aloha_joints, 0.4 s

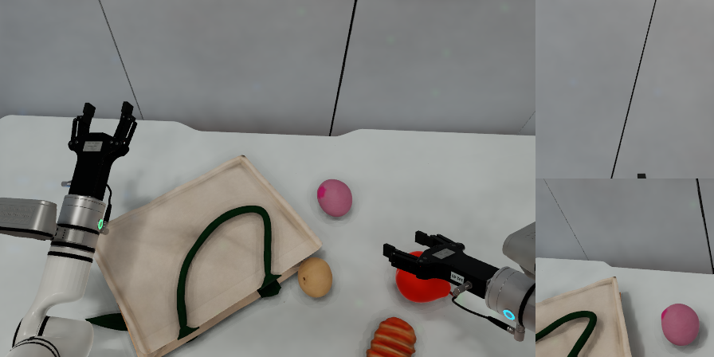R joints 47 64 -10 98 -75 -37 -2, 388 -142 161, 60 57 -56, 47 -82 -33, 63. L joints -33 -116 26 2 -131 -73 146, 551 307 245, 97 -9 23, -15 -95 26, 63. Camera 116 51 792, 51 2 -86, 4 -100 0
[-0.569, -2.022, 0.456, 0.034, -2.289, -1.282, 2.550, 1.00, 0.821, 1.117, -0.167, 1.705, -1.317, -0.638, -0.043, 1.00]

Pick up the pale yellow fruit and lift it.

[-0.569, -2.022, 0.456, 0.034, -2.289, -1.282, 2.550, 1.00, 0.987, 1.237, -0.296, 1.516, -1.733, -0.496, 0.514, 1.00]
